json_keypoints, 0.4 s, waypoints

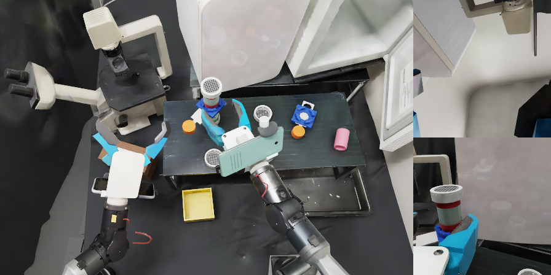R 399 -94 294, 94 34 -8, 34 -94 0, 74. L 358 110 362, 90 -17 39, 3 94 33, 122. Camera 57 -44 910, 40 -2 -92, -5 -100 0
{"right": {"points": [286.6, -134.5, 303.4, 383.0, -49.5, 294.0, 415.1, -137.8, 294.3]}, "left": {"points": [249.8, 130.1, 314.6, 360.6, 176.6, 385.4, 355.9, 42.8, 338.1]}}

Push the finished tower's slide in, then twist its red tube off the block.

{"right": {"points": [334.3, -113.4, 299.3, 430.2, -28.0, 290.4, 462.7, -115.3, 290.0]}, "left": {"points": [249.8, 130.1, 314.5, 360.7, 176.5, 385.2, 355.9, 42.7, 337.9]}}
